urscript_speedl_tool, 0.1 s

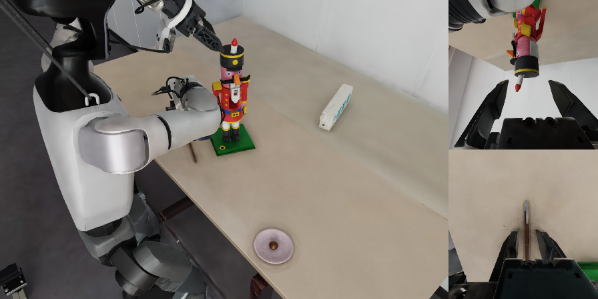R -119 608 765, -15 86 48, 96 0 29, 29. L -18 328 694, 69 71 18, -25 0 97, 68. Camera 624, 0 69 73, 100 0 0

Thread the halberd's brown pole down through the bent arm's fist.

speedl(in_tool([-0.005, 0.001, -0.003, 0.00, 0.00, 0.00]), a=5) # right
rq_move(174) # right
speedl(in_tool([0.000, 0.000, 0.000, 0.00, 0.00, 0.00]), a=5) # left
rq_move(38) # left
